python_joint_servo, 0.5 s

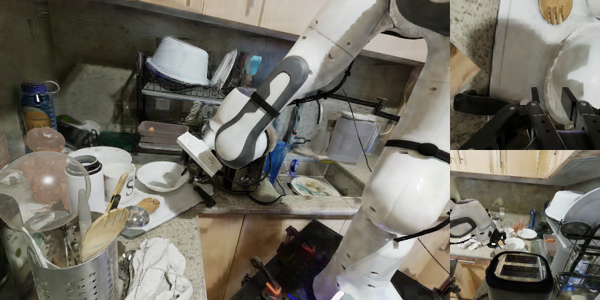R joints -4 2 16 -155 7 183 79, 509 105 92, 42 12 -90, 87 24 44, 32. Camera 27 531 487, 58 -71 -40, -71 -68 17
arm.servo_j([-0.067, 0.042, 0.286, -2.700, 0.124, 3.194, 1.376])
arm.gripper.move(0.032)

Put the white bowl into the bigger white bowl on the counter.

arm.servo_j([0.036, 0.265, 0.218, -2.678, 0.220, 3.520, 1.333])
